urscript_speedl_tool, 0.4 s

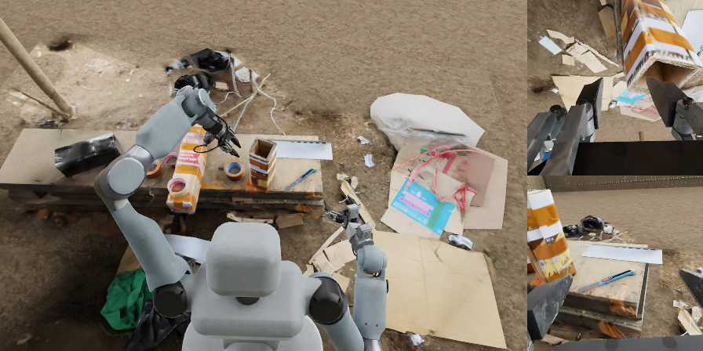R 298 1119 568, -25 26 93, 97 2 25, 101. L -102 986 711, 47 88 -4, 10 0 100, 44. Camera 1346, 0 86 52, 100 0 0

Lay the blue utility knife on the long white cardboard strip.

speedl(in_tool([-0.063, 0.042, 0.026, 0.13, -0.20, -0.24]), a=5) # right
rq_move(0) # right
speedl(in_tool([0.000, 0.000, 0.000, 0.00, 0.00, 0.00]), a=5) # left
rq_move(141) # left
